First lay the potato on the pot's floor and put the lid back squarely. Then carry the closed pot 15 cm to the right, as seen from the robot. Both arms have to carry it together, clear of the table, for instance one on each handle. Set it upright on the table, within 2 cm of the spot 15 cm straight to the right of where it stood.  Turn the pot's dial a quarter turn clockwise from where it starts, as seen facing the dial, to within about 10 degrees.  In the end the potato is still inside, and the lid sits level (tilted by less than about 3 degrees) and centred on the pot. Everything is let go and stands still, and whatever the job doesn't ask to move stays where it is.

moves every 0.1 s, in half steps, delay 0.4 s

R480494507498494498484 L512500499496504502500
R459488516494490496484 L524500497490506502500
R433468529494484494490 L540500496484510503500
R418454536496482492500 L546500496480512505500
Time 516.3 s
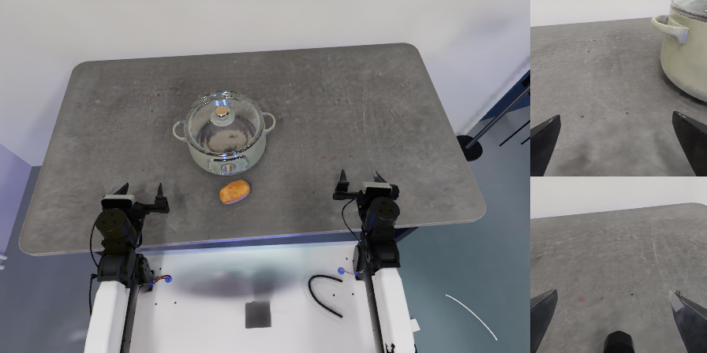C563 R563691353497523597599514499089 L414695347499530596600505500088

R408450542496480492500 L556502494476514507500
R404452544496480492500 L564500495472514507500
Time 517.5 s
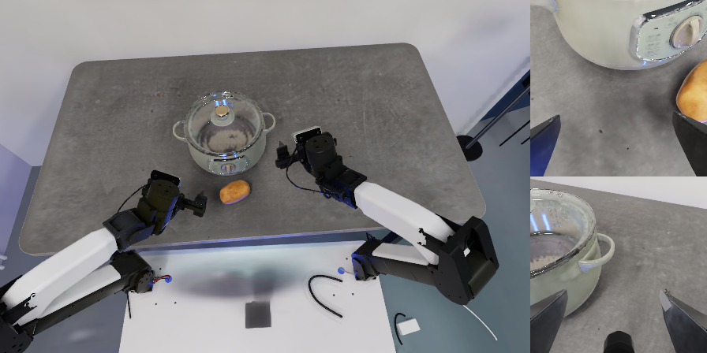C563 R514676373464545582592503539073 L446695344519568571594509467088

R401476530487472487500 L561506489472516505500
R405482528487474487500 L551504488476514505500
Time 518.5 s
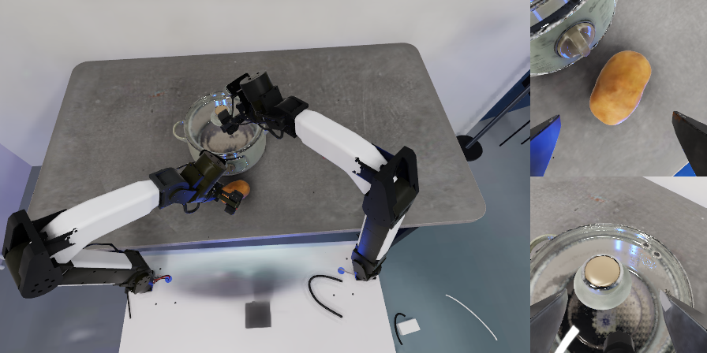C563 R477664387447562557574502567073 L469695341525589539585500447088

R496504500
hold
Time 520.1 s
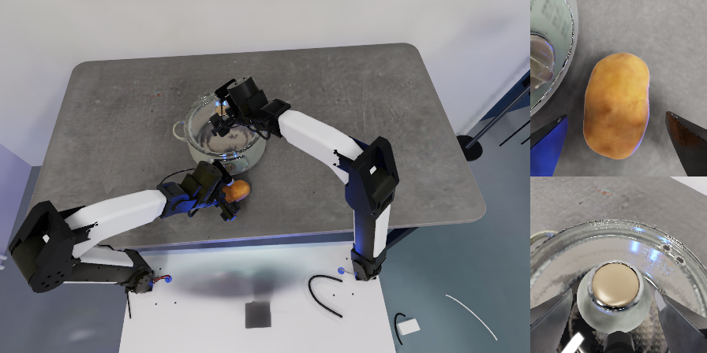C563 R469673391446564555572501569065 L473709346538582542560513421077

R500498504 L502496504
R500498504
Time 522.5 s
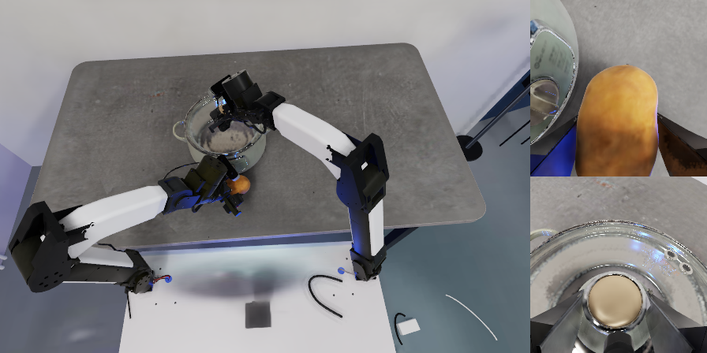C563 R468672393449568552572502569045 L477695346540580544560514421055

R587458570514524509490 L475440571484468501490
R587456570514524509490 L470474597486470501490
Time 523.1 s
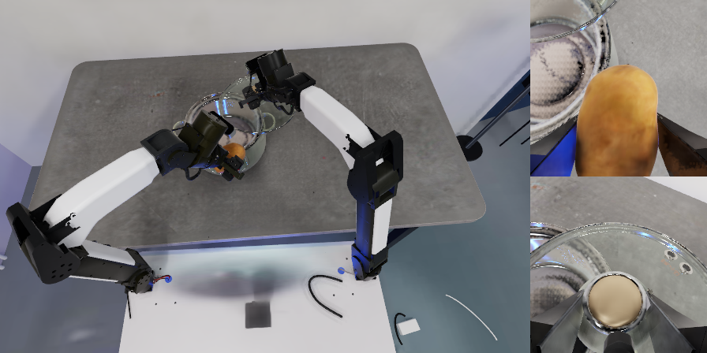C563 R494670409462569561586501552045 L475672356530585545577507436055

R534462540514510507490 L482504595490482500490
R507460524514504507490 L485504569492486500490
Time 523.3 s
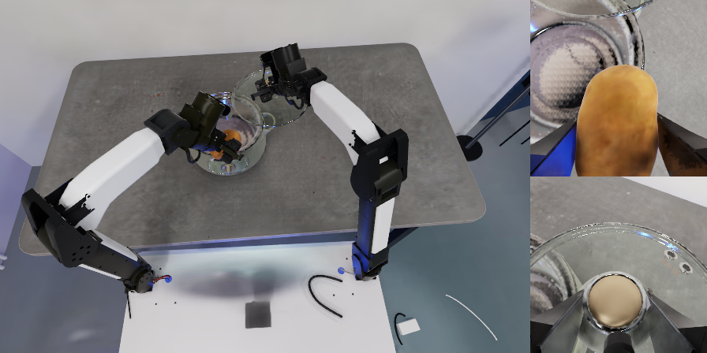C563 R503670415467569565590501544045 L472672367526586543582505443055

R495458518514500507490 L488504550494490500490
R491458514514498509490 L495502522496494500490
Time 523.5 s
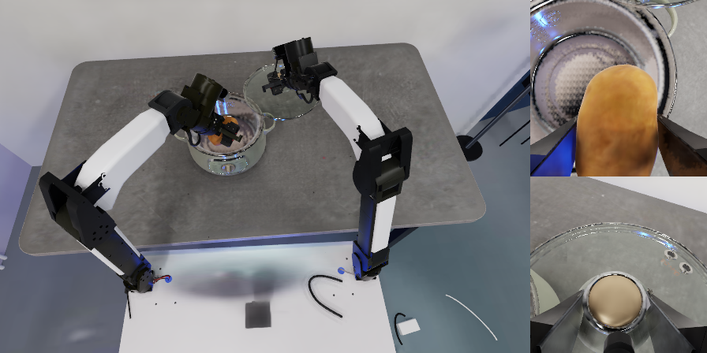C563 R512670420472569567593500538045 L470672378523587543586503449055

R491458514514498507490 L500500506
R491458514514500507490
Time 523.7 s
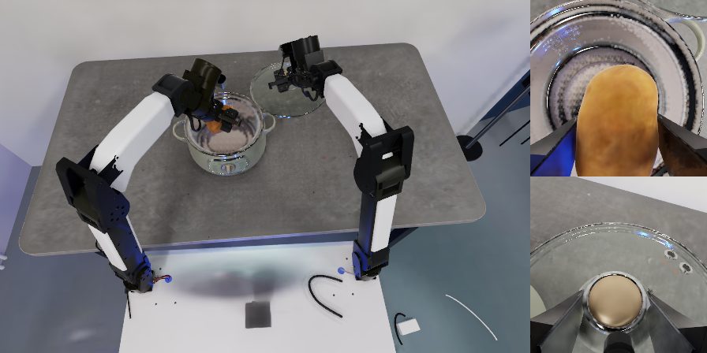C563 R515670422474569568594500535045 L468673389520589542589501454055

R491458512514500507490
R492464510512498507490
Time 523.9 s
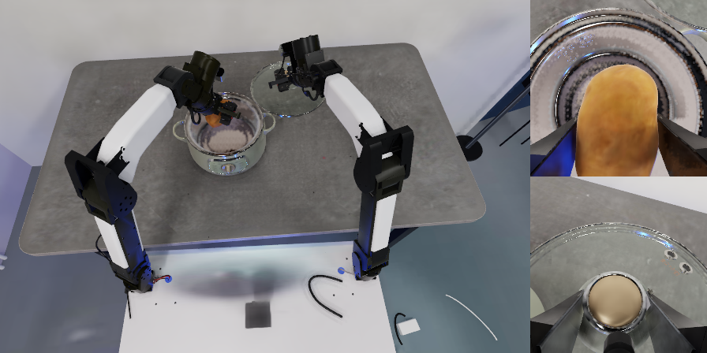C563 R515670422474569568594500535045 L467673391519589541590501456055

R494474506508498504490
R496482502
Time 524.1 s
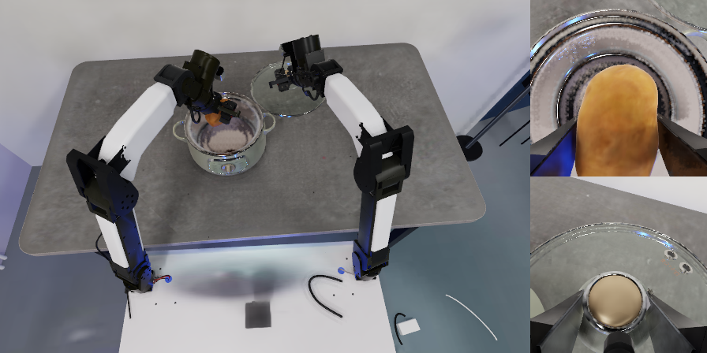C563 R515669423474568568594501535045 L467673391519589541590501456055

R498488500
R500494500
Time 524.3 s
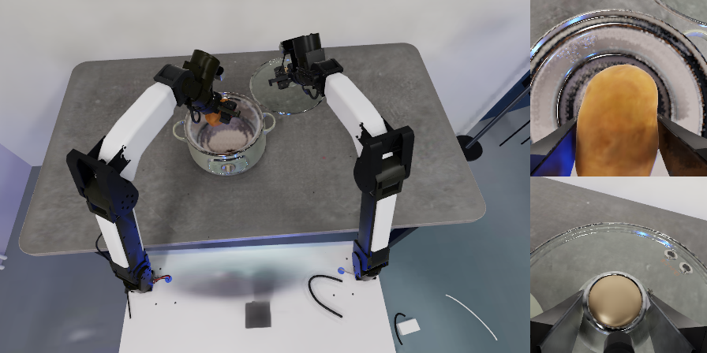C563 R515668424473566570594501535045 L467673391519589541590501456055

hold
hold
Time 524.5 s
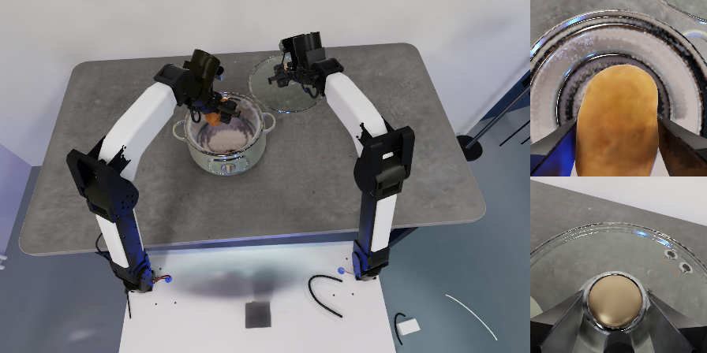C563 R515666424472565571593501535045 L467673391519589541590501456055

hold
L502524506
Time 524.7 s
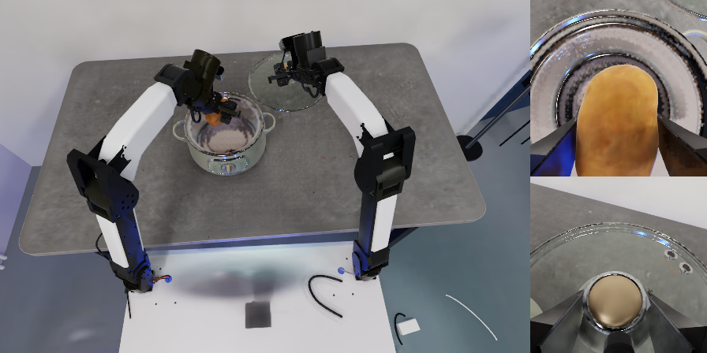C563 R514665424472564572593501536045 L467673391519589541590501456055

L502548510
L503576516
L505588522
L505588526
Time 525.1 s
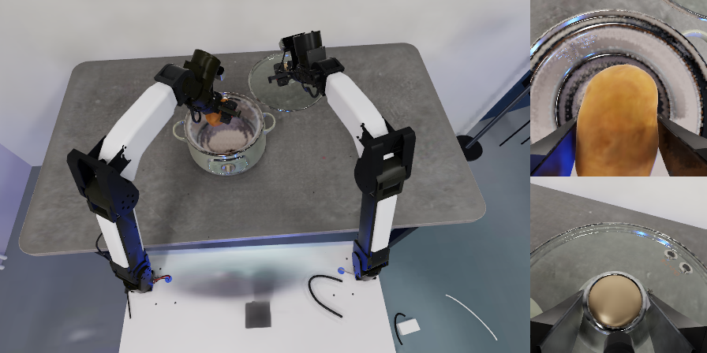C563 R514665424472564572593501536045 L467674391519589541590501456055

L505582526
L503558520
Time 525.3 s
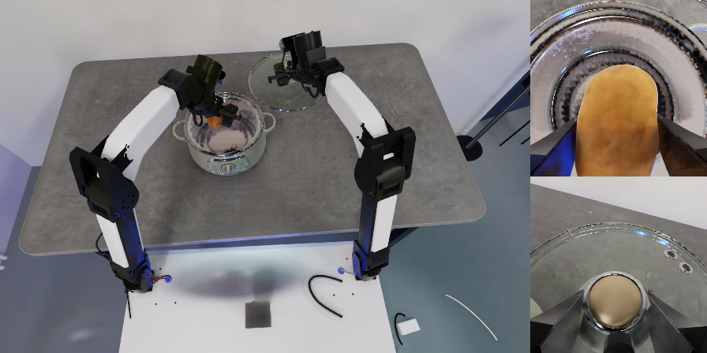C563 R514665424472564572593501536045 L468679392519590540590501456055

L503540514
L502526510
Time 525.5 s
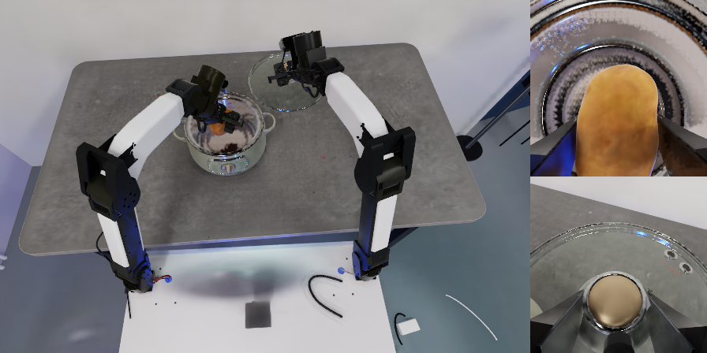C563 R514665424472564572593501536045 L468688393518590539590501457055

L502524508
L500516504500500498517
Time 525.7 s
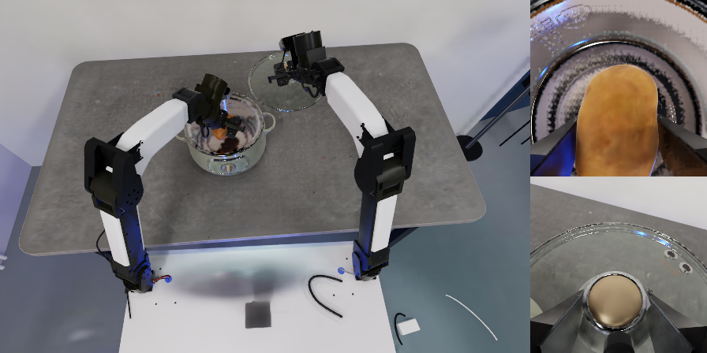C563 R514665424472564572593501536045 L468696395518590539590501457055

L500506502500500498517
L500502502500500498515
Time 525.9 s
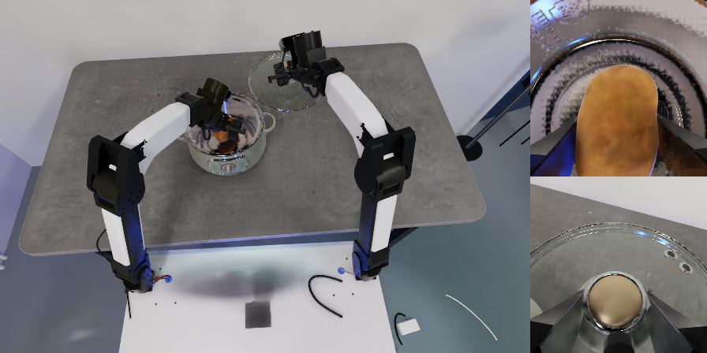C563 R514665424472564572593501536045 L469699396519590540590500457055

hold
hold
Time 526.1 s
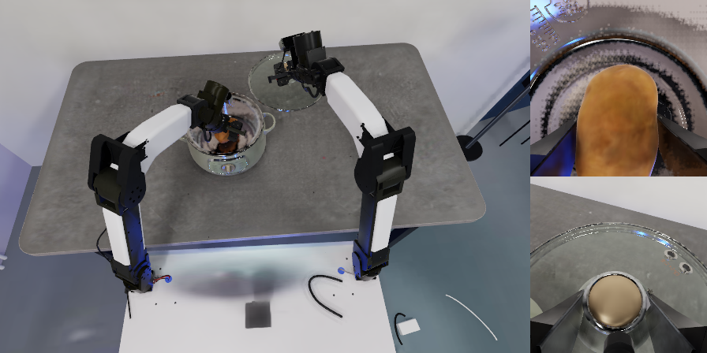C563 R514665424472564572593501536045 L469701396519590540590500457055

hold
hold
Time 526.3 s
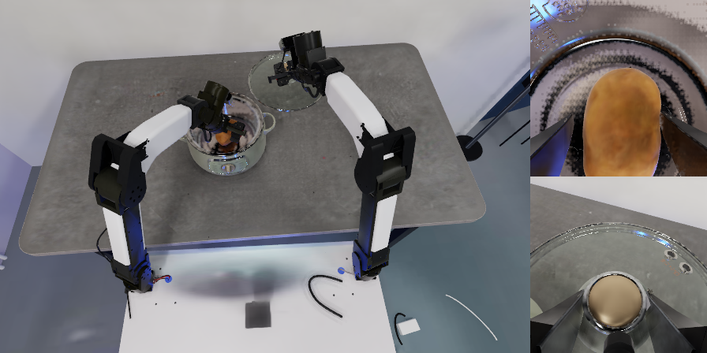C563 R514665424472564572593501536045 L469701396519589540590500457070

L494480492
L491456482
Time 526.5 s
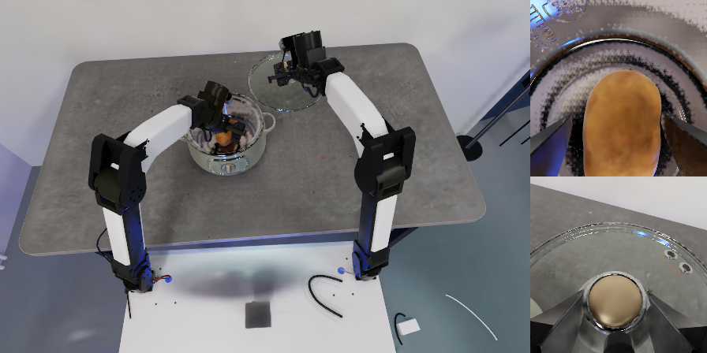C563 R514665424472564572593501536045 L469701396519589540590500457071

L485422469501492484500
L484400463501484468500
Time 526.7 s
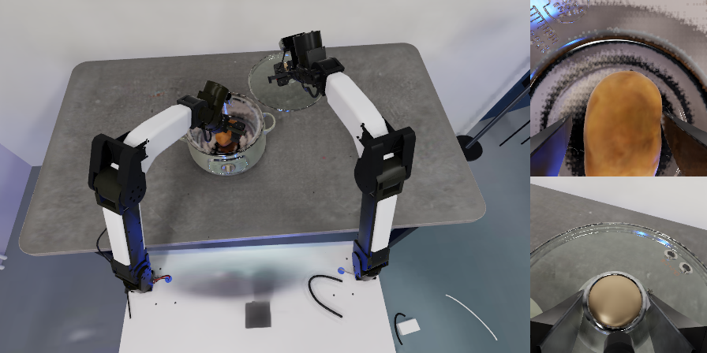C563 R514665424472564572593501536045 L469701396519589540590500457071

R479502485500496500490 L472408463500476452500
R457502472500490500490 L464426464496474444500
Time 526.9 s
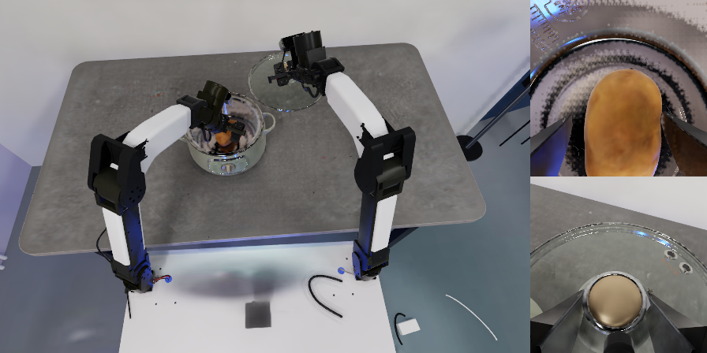C563 R514665424472564572593501536045 L468700395519590540590500457071

R422504451500482500490 L443452473497472440500
R401508438498476500490 L429466481501472436500
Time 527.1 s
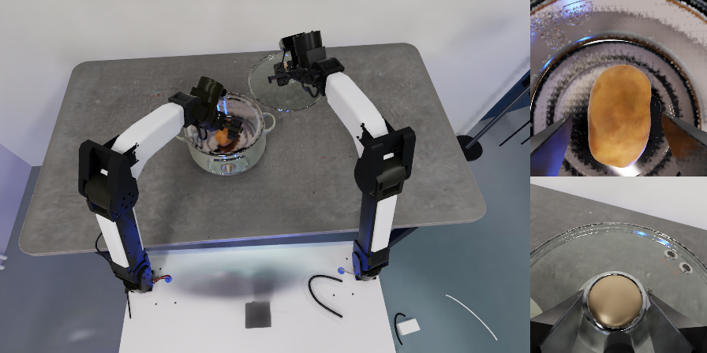C563 R514665424472564572593501536045 L467689392526587543592492461071

R391510431498474500490 L415478486503472436500
R393508429498474500490 L412478488503472436500
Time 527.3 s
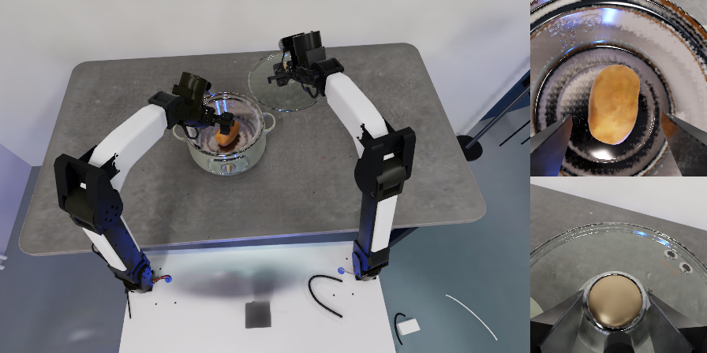C563 R513665423471563572593501537045 L464683389534583544592481467071

R395508431498474500490 L410478488505474436473
R395508431498474498490 L410480488505474436473
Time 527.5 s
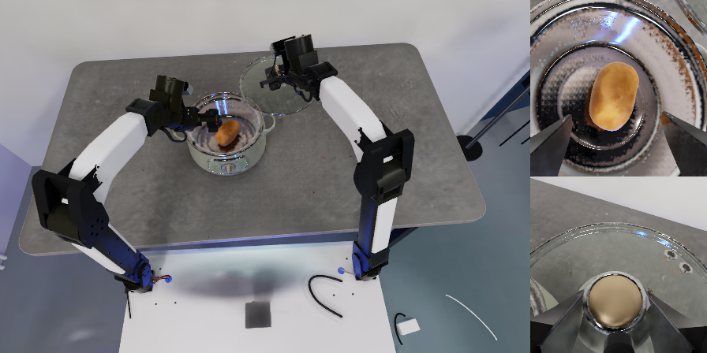C563 R503665417465563569590501544045 L455679386547574548588458479071

R401510434498476498490 L414492490505474436484
R405514438498476498490 L418502492505474438500
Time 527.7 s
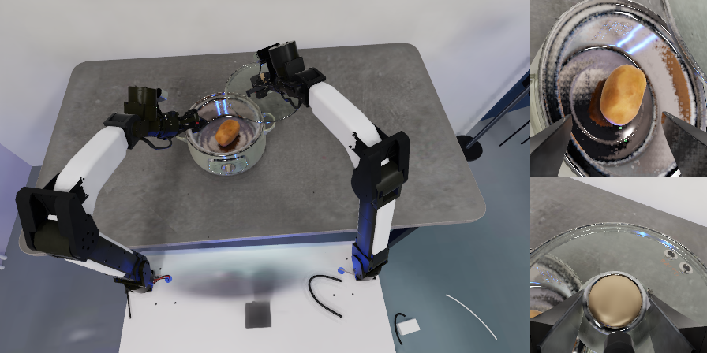C563 R494665412460563567586501550045 L448679385553566553582445486071

R432532455498484498490 L444524496507474440500
R455546472498490498490 L466540501507476442500
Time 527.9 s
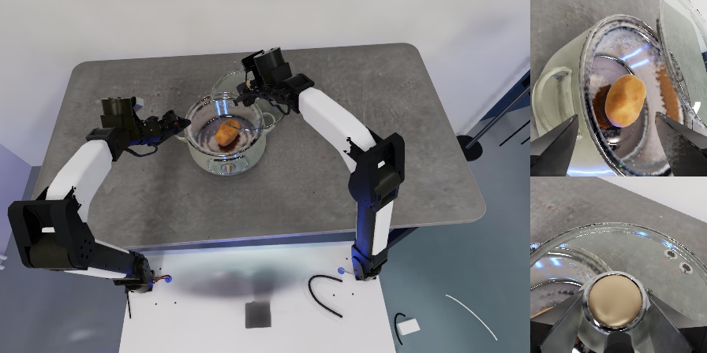C563 R484665405454563563582502558045 L439678383560555559570429494053

R480550491 L488536503508482454500
R494552500 L494520506509486468500
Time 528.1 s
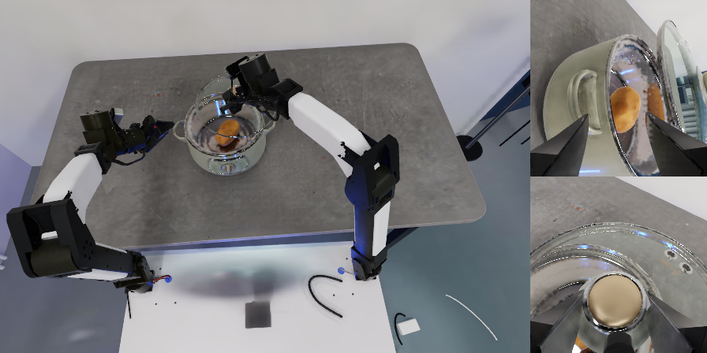C563 R475664399449562559576502564045 L430679382563542565555417501045

R500542500 L498498506509492484500
R500532502 L498490504506496494500
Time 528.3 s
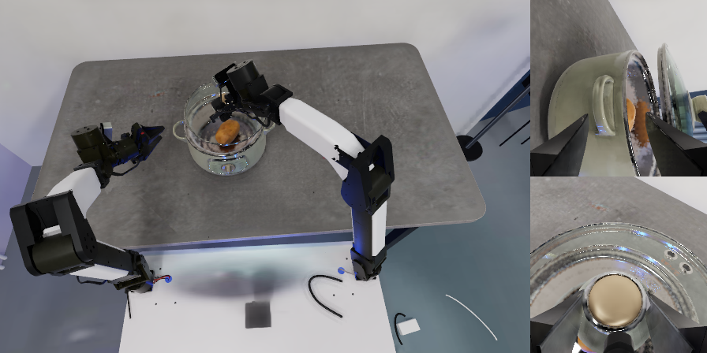C563 R468666395445562556573502569045 L425684381564530571538408505045

R500528502 L500488504
R500528502 L500496502
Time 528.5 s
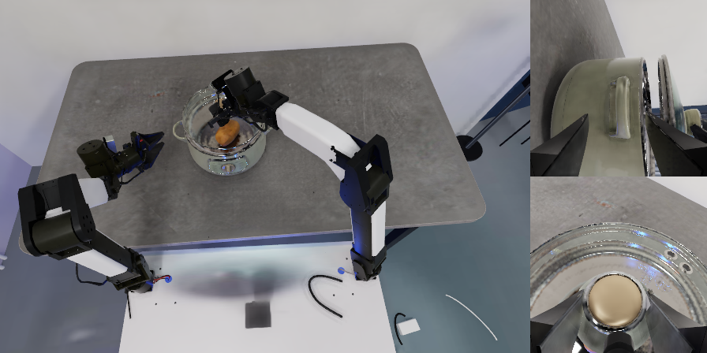C563 R467669394445563555572502569045 L424689381563521575524403507045

R500526500
R502520500
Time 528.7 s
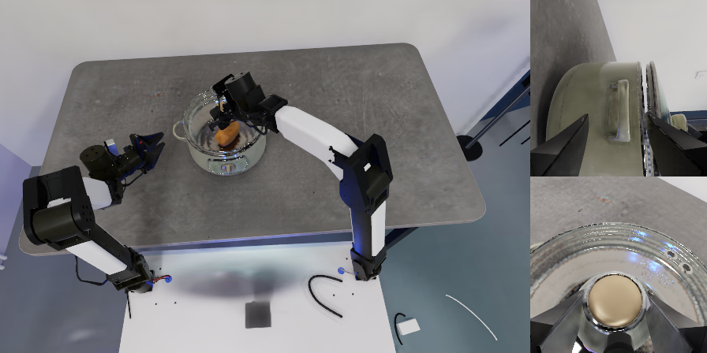C563 R467672394445563555572502570045 L424689382562516577519402505045

R502516502498500496520
R502516500498500496520
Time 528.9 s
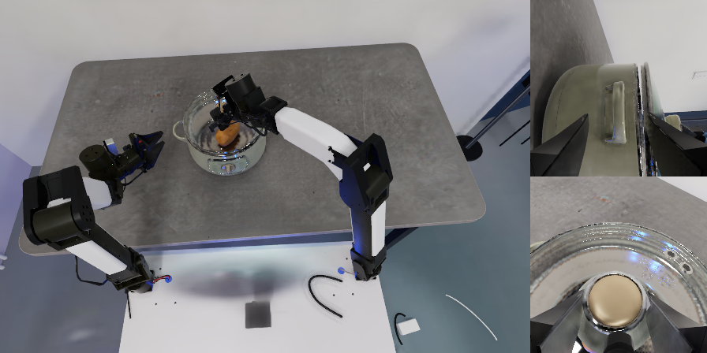C563 R467673394445562555572502570045 L424689382562516577519402505045

R502516500498500496517
R508542490490502490500
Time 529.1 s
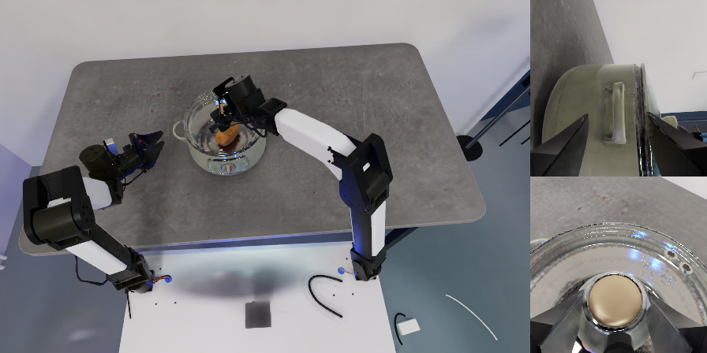C563 R467674394445562555572502570045 L424689382562516577519402505045

R510548490489502487500
R506536492490500492500
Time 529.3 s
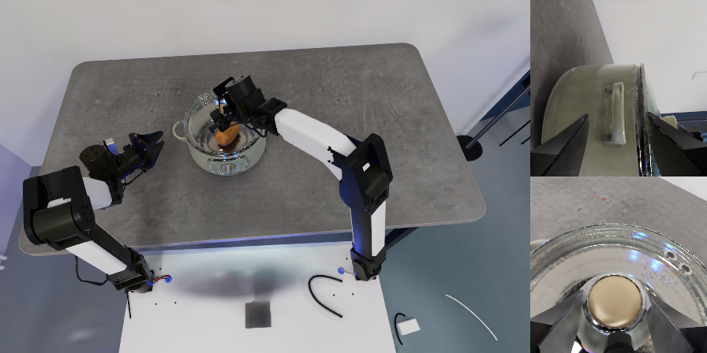C563 R466672395444560557572502570054 L424688382562516577519402505045

R502520494494500496500
R500508496
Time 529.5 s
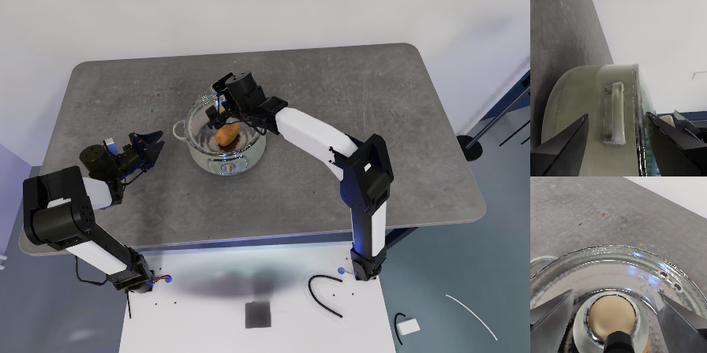C563 R466670395443558558572501570063 L424688382562516577519402505045

R500506498
hold
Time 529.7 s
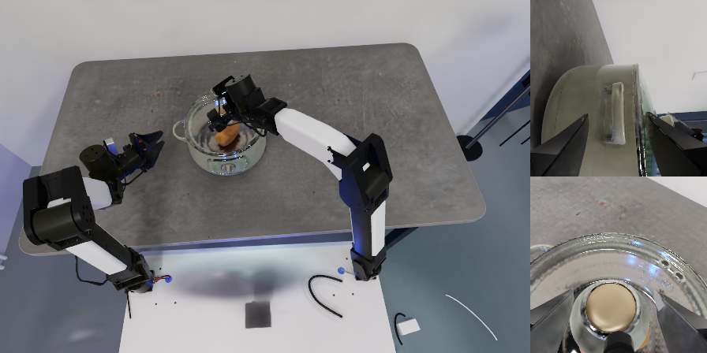C563 R467674394445562556572501569063 L424688382562516577519402505045

hold
hold
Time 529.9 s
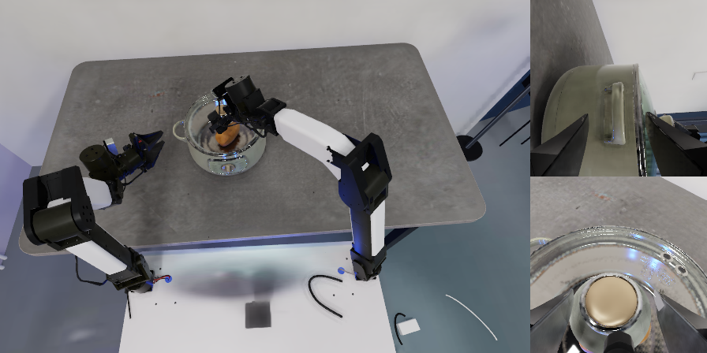C563 R467675394446563556572501569063 L424688382562516577519402505045

hold
R515484487498500502500
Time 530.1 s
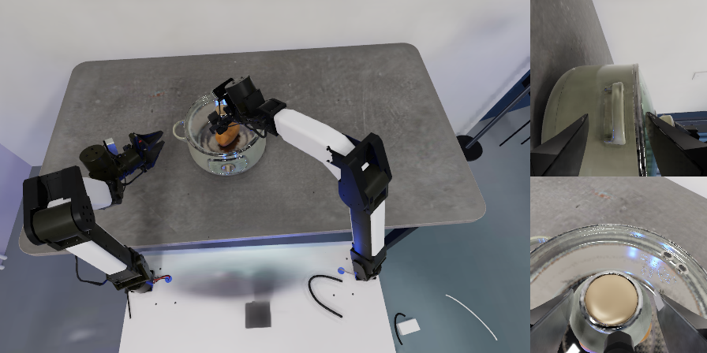C563 R467675394446563556572501569063 L424688382562516577519402505045

R529466475498502504500
R559462479487510525500
R582470492478518545500
R592488506471522557500
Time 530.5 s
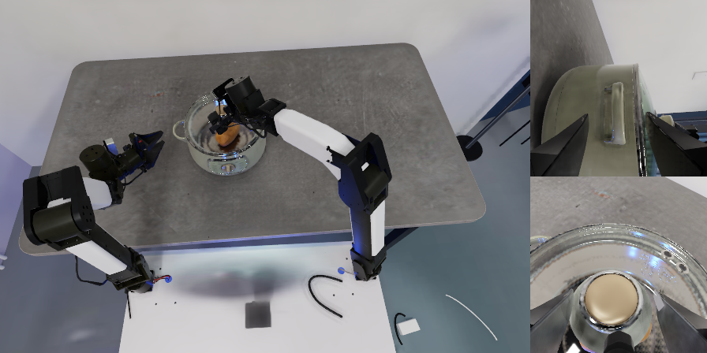C563 R468676393446564555572501569063 L424688382562516577519402504045

R584490510471524561500
R578488509471522565500
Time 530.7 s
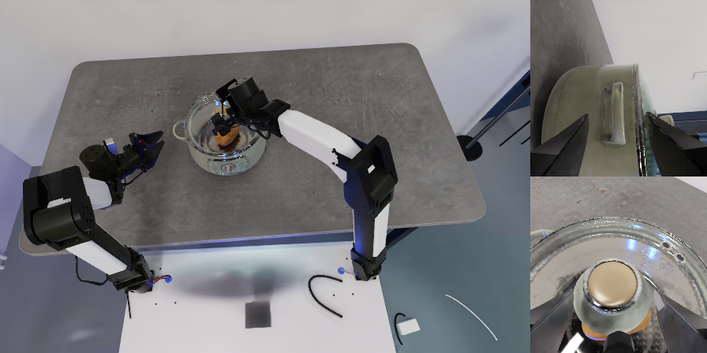C563 R472672390444563554573506568063 L424688382562516577519402504045

R578486509471522565500
R576492507473522565481
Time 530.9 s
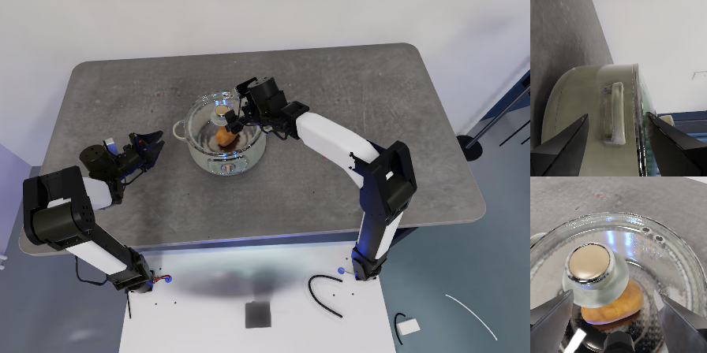C563 R480673390441560553576520562063 L424688382562516577519402504045

R574498503473524563481
R568510495473524563488
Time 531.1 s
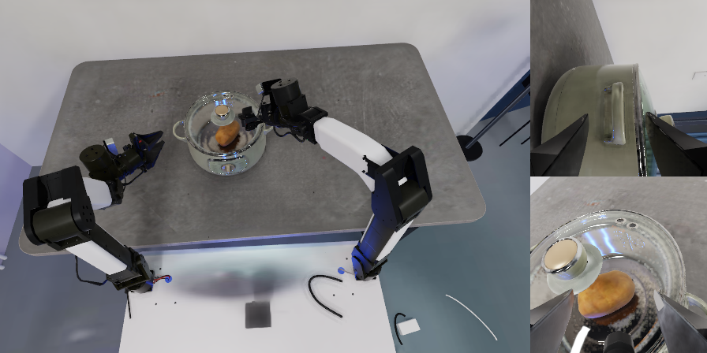C563 R488674391435554553575540552063 L424688382562516577519402504045

R562518491473522563500
R549530488473522561500
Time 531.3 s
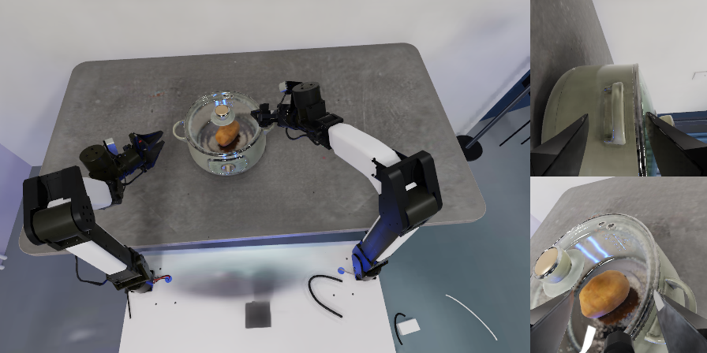C563 R498675392428544554567564538056 L424688382562516577519402504045

R538536492475522559500
R520530497482518547500
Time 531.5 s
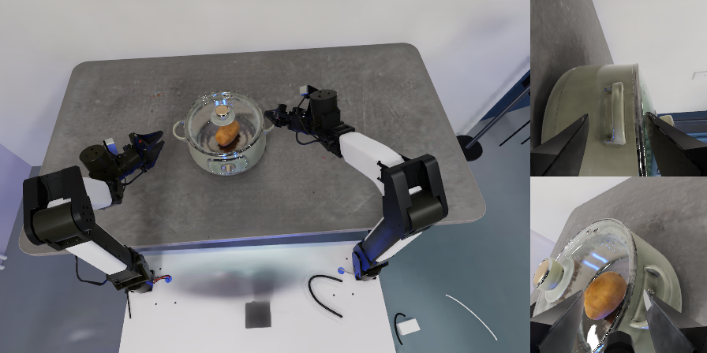C563 R504677392426538555560575528046 L424688382562516577519402504045

R510516502490514538500
R504496504499508520500
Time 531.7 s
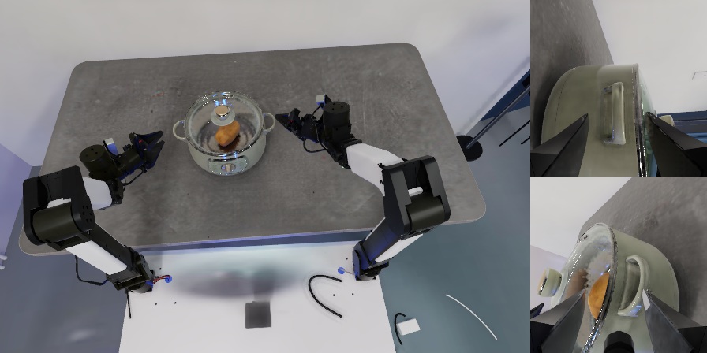C563 R509681390424530558546587515045 L424688382562516577519402504045

R504490502504504508500
R504488504
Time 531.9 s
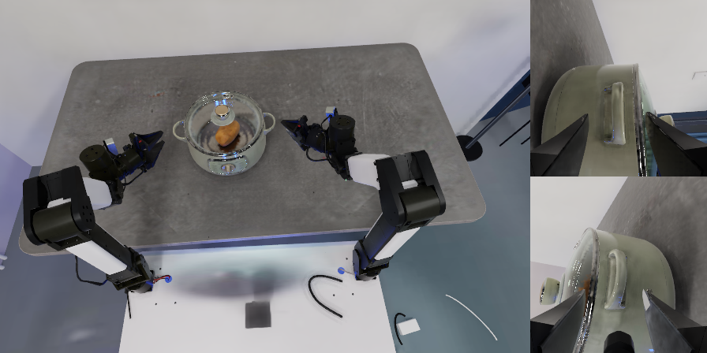C563 R512687389424523561532595503045 L424688382562516577519402504045

R504490502
R504494502
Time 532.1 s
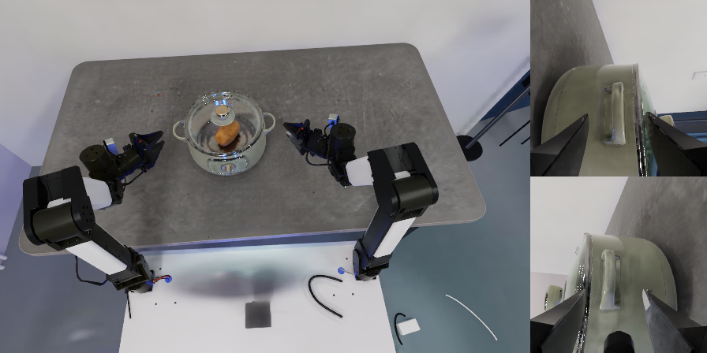C563 R513690389424517563521598498045 L424688382562516577519402504045

R504494502
R504494502
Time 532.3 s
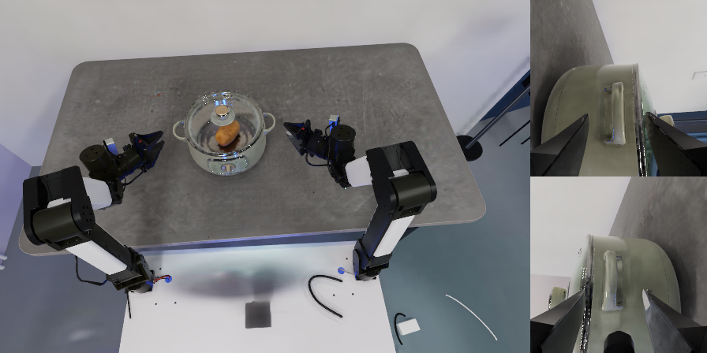C563 R513689389424516563520598499045 L424688382562516577519402504045

R502496502
hold
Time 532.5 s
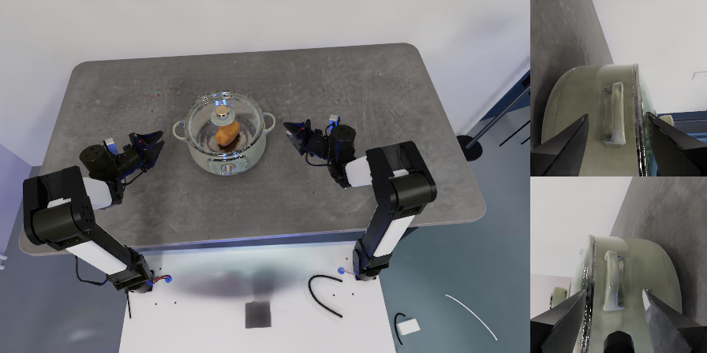C563 R513689389424516563520598499045 L424688382562516577519402504045

hold
hold
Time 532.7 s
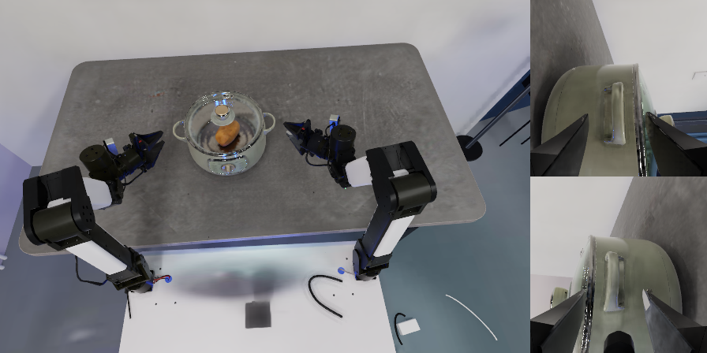C563 R513688389424516563520598499045 L424688382562516577519402504045

hold
R485504513500500500492 L511502515500500500492
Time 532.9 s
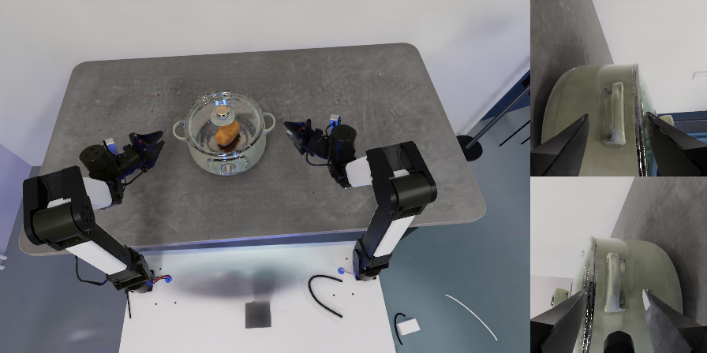C563 R513688389424515564520598500045 L424688382562516577519402504045

R469508529500498500492 L523504529500500500492
R458512534498498500495 L530504537500500500495
R458512534 L528502539
R463512530 L524504537
